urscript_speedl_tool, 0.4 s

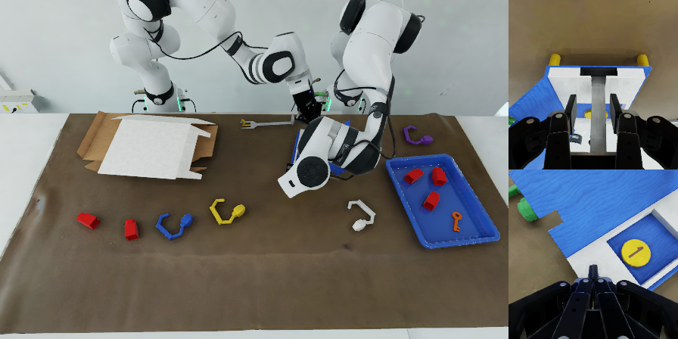R 241 812 763, 39 82 -42, -74 1 -67, 0. L 196 816 573, 16 81 57, -97 2 25, 37. Camera 876, 2 82 58, 100 -2 0

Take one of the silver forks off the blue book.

speedl(in_tool([0.003, -0.002, 0.002, 0.00, 0.00, -0.01]), a=5) # right
rq_move(255) # right
speedl(in_tool([0.000, 0.000, 0.000, 0.00, 0.00, 0.00]), a=5) # left
rq_move(144) # left
